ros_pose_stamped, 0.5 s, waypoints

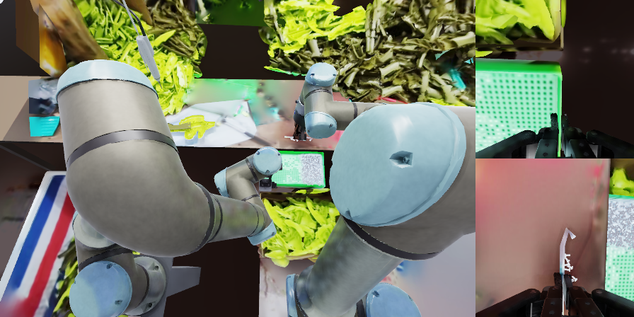R 544 -181 13, 0 0 -100, -100 -3 0, 5. L 433 -63 -60, 35 -4 -94, -2 100 -5, 5. Camera 70 -2 763, 43 5 -90, 7 -100 -3
right_pose: {position: {x: 0.5439, y: -0.1807, z: 0.0133}, orientation: {x: -0.716, y: 0.698, z: 0.001, w: 0.001}}
right_gripper: {position: 0.0047}
left_pose: {position: {x: 0.4335, y: -0.0628, z: -0.0602}, orientation: {x: -0.014, y: 0.984, z: -0.022, w: 0.175}}
left_gripper: {position: 0.0047}

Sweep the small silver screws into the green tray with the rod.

right_pose: {position: {x: 0.5097, y: -0.1807, z: 0.0132}, orientation: {x: -0.717, y: 0.697, z: 0.002, w: 0.001}}
right_gripper: {position: 0.0001}
left_pose: {position: {x: 0.4335, y: -0.0629, z: -0.0600}, orientation: {x: -0.015, y: 0.984, z: -0.022, w: 0.176}}
left_gripper: {position: 0.0000}
